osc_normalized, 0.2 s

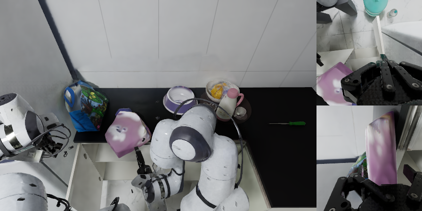R 376 53 449, 97 21 -8, -8 -2 -100, 87. L 305 398 669, -1 0 -100, 26 97 -1, 0. Camera -137 21 1389, 66 -12 -74, -18 -98 0

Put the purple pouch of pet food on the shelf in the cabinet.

[0.131, 0.026, -0.077, 0.019, -0.080, 0.029, -0.99, 0.000, 0.000, 0.000, 0.000, 0.000, 0.000, 1.00]
